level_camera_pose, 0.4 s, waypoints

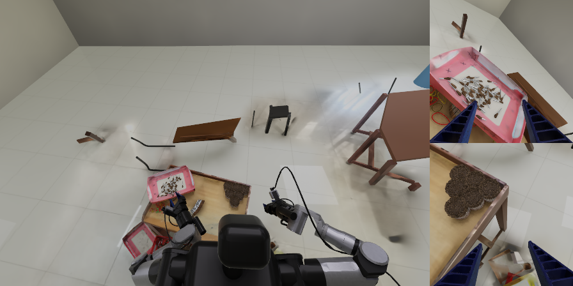R 318 1080 406, -24 76 61, 94 1 35, 60. L -276 1070 443, -55 19 82, 58 -62 53, 60. Camera 1302, -1 77 64, 100 1 0
R579770351476576561594501535060 L431767361445519582558438553060

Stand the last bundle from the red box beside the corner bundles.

L426788344455529585579468552061
